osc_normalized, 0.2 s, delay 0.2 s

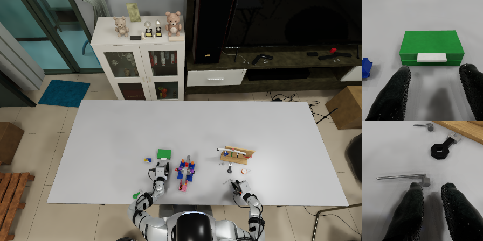R 241 -290 21, 78 37 -50, 44 -90 1, 19. L 361 148 35, 96 -7 -26, -7 -100 0, 47. Camera 28 42 1169, 49 -1 -87, -1 -100 0

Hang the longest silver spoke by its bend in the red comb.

[0.024, 0.015, -0.022, 0.007, -0.009, 0.010, 0.52, 0.000, 0.000, 0.000, 0.000, 0.000, 0.000, -0.23]
